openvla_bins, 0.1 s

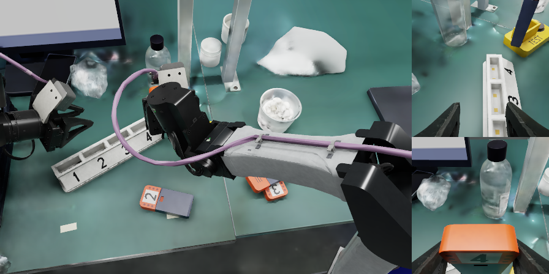R -91 -84 662, -35 -52 78, 94 -21 28, 53. L -267 -42 669, 65 -18 74, 61 70 -37, 37. Camera 707, 8 -51 -86

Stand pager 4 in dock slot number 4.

123 130 134 135 123 117 32 128 128 128 128 128 128 108
